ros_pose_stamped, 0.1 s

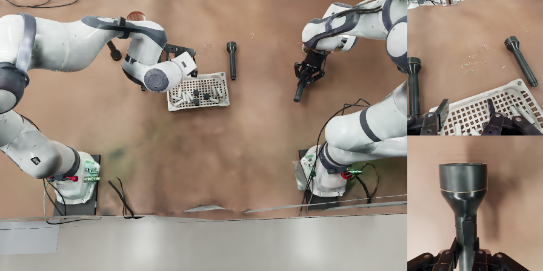R 350 -474 69, -36 14 -92, -41 -91 3, 22. L 369 51 191, 61 -19 -77, -28 -96 1, 55. Camera -232 -19 1112, 31 0 -95, -3 -100 -1
right_pose: {position: {x: 0.3499, y: -0.4740, z: 0.0686}, orientation: {x: -0.958, y: 0.207, z: 0.196, w: 0.028}}
right_gripper: {position: 0.0215}
left_pose: {position: {x: 0.3694, y: 0.0506, z: 0.1907}, orientation: {x: 0.930, y: -0.133, z: 0.338, w: 0.052}}
left_gripper: {position: 0.0547}

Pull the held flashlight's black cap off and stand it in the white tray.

right_pose: {position: {x: 0.3585, y: -0.4352, z: 0.0999}, orientation: {x: -0.942, y: 0.204, z: 0.261, w: 0.058}}
right_gripper: {position: 0.0000}
left_pose: {position: {x: 0.3667, y: 0.0219, z: 0.2002}, orientation: {x: 0.918, y: -0.145, z: 0.365, w: 0.057}}
left_gripper: {position: 0.0540}
